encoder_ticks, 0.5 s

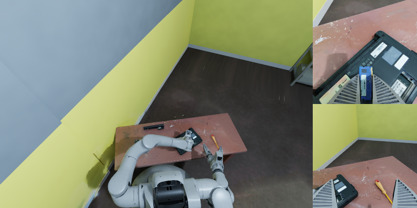R joints -123 -2 29 -158 33 -20 -8, 332 -416 218, 89 -24 -40, -27 -96 -1, 119. L joints -31 -18 120 -70 -143 0 57, 490 -254 49, 51 -16 -85, -34 -94 -3, 23. Camera -111 44 1382, 62 -4 -78, -10 -100 -2
645,2020,2382,251,2419,1816,1957,119,1697,1842,3415,1251,419,2053,2699,23

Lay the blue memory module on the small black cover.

645,2020,2382,251,2419,1816,1957,119,1664,1878,3398,1184,411,2043,2720,21
